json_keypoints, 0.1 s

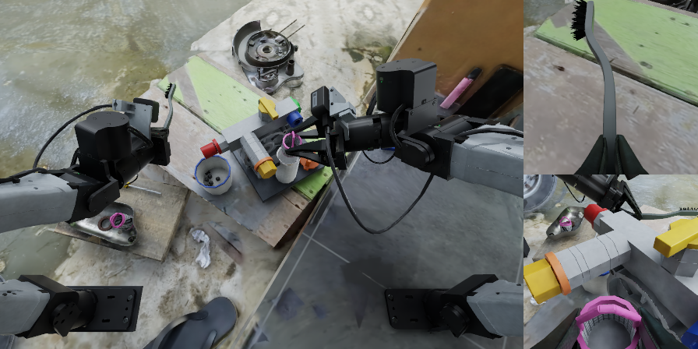R 285 -61 301, 7 93 -36, 100 -7 1, 35. L 370 229 203, 82 -16 -55, -18 -98 1, 7. Camera 54 0 692, 39 0 -92, 0 -100 0
{"right": {"points": [276.2, -172.0, 344.8, 257.2, -58.6, 300.8, 311.8, -62.5, 301.4]}, "left": {"points": [270.9, 248.5, 268.7, 367.0, 216.0, 203.3, 372.0, 242.5, 202.9]}}

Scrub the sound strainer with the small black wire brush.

{"right": {"points": [276.0, -172.1, 344.5, 274.3, -60.0, 300.6, 294.2, -61.4, 300.8]}, "left": {"points": [271.7, 248.1, 267.5, 368.4, 219.2, 201.9, 372.1, 238.9, 201.6]}}
